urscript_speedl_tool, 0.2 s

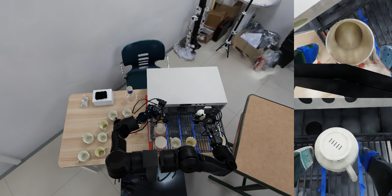R 349 1072 476, 0 64 77, 100 1 -1, 64. L 58 1060 473, 17 94 30, 86 1 -50, 90. Camera 1263, -2 87 49, 100 2 0

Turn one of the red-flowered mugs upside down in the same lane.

speedl(in_tool([-0.074, 0.017, 0.060, -0.13, -0.03, 0.08]), a=5) # right
rq_move(191) # right
speedl(in_tool([-0.013, -0.002, 0.031, -0.05, -0.01, 0.00]), a=5) # left
rq_move(0) # left
